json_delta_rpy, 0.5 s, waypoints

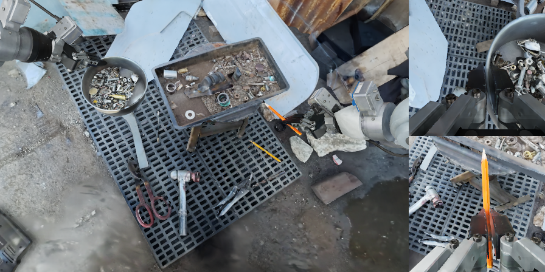R 434 -121 364, 35 45 -82, 77 -63 -2, 6. L 588 348 374, 30 -63 -72, -80 -58 18, 5. Camera 160 192 1006, 34 -14 -93, -5 -99 13

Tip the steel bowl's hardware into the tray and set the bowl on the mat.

{"right": {"position": {"x": -0.1, "y": -0.1, "z": -0.1}, "rotation": {"roll": -0.5, "pitch": -0.1, "yaw": 0.1}, "grip": 0.00}, "left": {"position": {"x": 45.2, "y": -68.6, "z": 65.2}, "rotation": {"roll": 1.4, "pitch": -5.0, "yaw": -5.2}, "grip": 0.00}}
